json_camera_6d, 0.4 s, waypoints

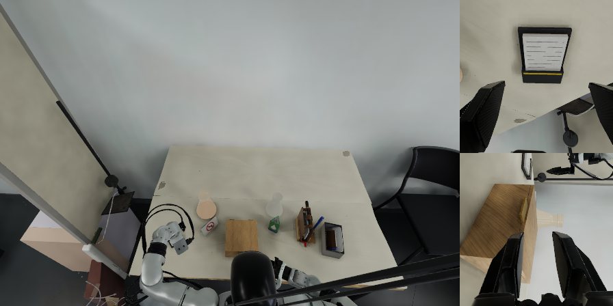R 118 437 922, -87 -23 43, -14 -72 -68, 25. L -247 362 1004, -22 43 88, -82 41 -40, 76. Camera 1077, -1 -68 -73
{"right": {"position": [0.118, 0.437, 0.922], "rotation": [-0.464, 0.653, -0.598, -0.139, -0.721, -0.679], "gripper": 0.025}, "left": {"position": [-0.247, 0.362, 1.004], "rotation": [0.536, 0.803, -0.259, -0.816, 0.414, -0.403], "gripper": 0.076}}

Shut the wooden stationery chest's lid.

{"right": {"position": [0.118, 0.437, 0.922], "rotation": [-0.464, 0.653, -0.599, -0.140, -0.721, -0.678], "gripper": 0.024}, "left": {"position": [-0.244, 0.360, 1.004], "rotation": [0.541, 0.801, -0.257, -0.815, 0.423, -0.397], "gripper": 0.076}}
